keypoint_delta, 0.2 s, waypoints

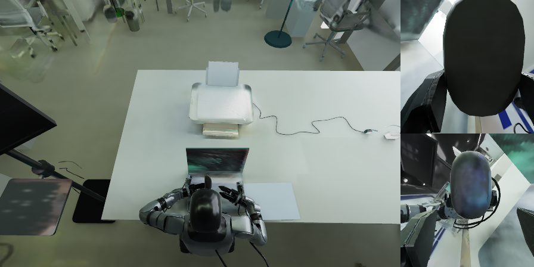R 103 1090 286, -90 -25 36, 2 79 61, 76. L 25 1080 299, 97 -16 19, 0 -77 -64, 64. Camera 1204, -1 86 51, 100 1 0

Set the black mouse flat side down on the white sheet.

R493499504501492494499497504 L500500500500532526499469474
